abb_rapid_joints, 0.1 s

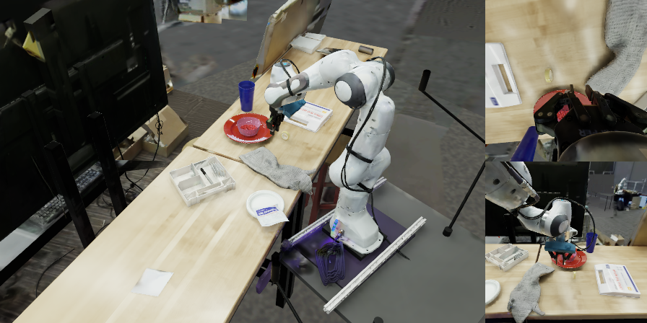R joints -9 -5 4 -136 3 134 -22, 496 -39 101, 4 2 -100, -24 97 1, 35. Camera -609 1066 1231, 59 -49 -65, -64 -77 0
MoveAbsJ [-9.2,-5.0,3.9,-136.1,2.9,133.5,-21.5], vmax, fine, tool0;
g_MoveTo 34.7;

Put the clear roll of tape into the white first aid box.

MoveAbsJ [-10.8,-2.1,1.8,-132.8,1.4,131.5,-28.3], vmax, fine, tool0;
g_MoveTo 34.2;
